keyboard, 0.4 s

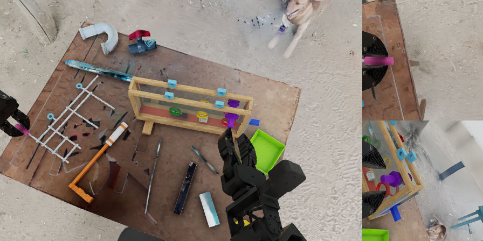R 128 684 250, -3 39 92, 85 50 -18, 36. L -456 800 319, -1 100 -1, 56 2 83, 13. Camera 845, 0 92 39, 100 0 0

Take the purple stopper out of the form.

L> f7 x13
